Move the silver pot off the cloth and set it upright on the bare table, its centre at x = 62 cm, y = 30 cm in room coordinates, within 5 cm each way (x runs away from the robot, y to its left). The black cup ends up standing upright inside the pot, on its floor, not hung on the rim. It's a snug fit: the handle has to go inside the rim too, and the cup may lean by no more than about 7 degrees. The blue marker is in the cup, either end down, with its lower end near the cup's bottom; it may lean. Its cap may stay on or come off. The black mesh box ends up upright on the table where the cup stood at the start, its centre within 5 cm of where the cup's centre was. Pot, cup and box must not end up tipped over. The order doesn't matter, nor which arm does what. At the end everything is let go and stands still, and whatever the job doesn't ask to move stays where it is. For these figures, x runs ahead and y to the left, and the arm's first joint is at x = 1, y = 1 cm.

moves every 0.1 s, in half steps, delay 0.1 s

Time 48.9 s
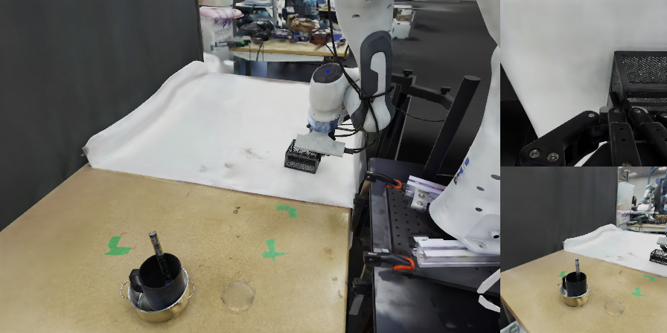C536 R557645458512594532407500536003e561489392

R505452493
R509462489
R514472484497496497496
R515476485497496497496
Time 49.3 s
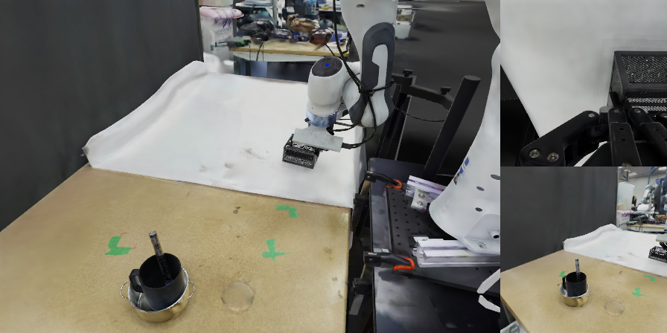C536 R555641460511594533407498538003e564485392

R515476485497496497496
R509476489
R502476495
R496480498
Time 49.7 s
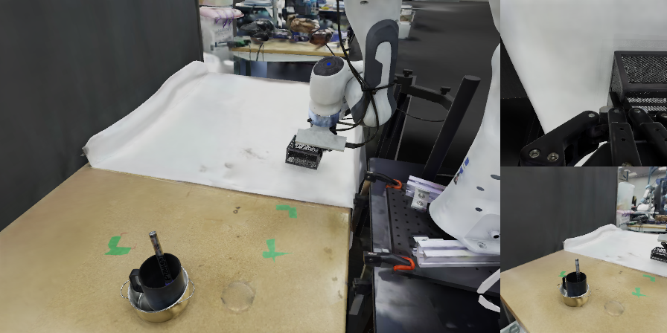C536 R558640458513594532407500537003e565484391

R497488501
R498496504
R500502504
R500504504
